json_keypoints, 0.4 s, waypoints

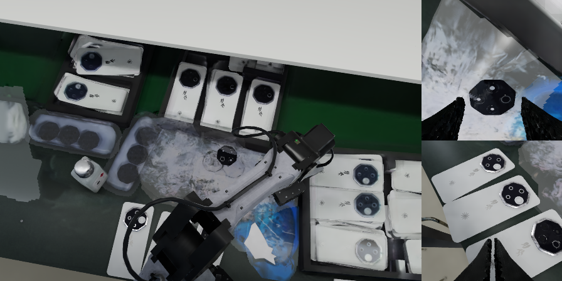R 145 55 64, 42 60 -68, 82 -57 1, 6. L 376 -111 31, 7 1 -100, -80 -60 -6, 61. Camera 102 3 951, 36 5 -93, 15 -99 0
{"right": {"points": [94.2, -17.0, 146.0, 134.4, 62.2, 64.2, 155.7, 47.2, 64.3]}, "left": {"points": [367.6, -112.2, 150.4, 343.8, -135.3, 28.1, 408.4, -86.4, 33.2]}}

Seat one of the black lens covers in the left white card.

{"right": {"points": [94.2, -17.0, 145.9, 134.8, 61.9, 64.1, 155.3, 47.5, 64.2]}, "left": {"points": [367.6, -111.5, 145.4, 344.5, -134.5, 23.2, 407.7, -85.6, 28.3]}}
